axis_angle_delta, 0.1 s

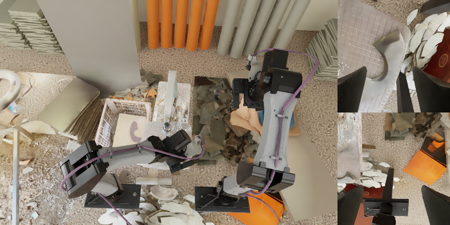R 274 -271 814, 43 2 -90, 0 -100 -2, 87. L 144 -35 561, 16 -47 -87, -95 -31 -1, 69. Camera -123 7 1436, 50 0 -86, 3 -100 1

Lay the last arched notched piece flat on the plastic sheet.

right position: 0.0 0.0 0.0; rotation: 0.13 -0.99 0.10 0.1
left position: -0.2 0.3 -1.1; rotation: -0.39 0.29 -0.87 1.7; gripper: 7.0
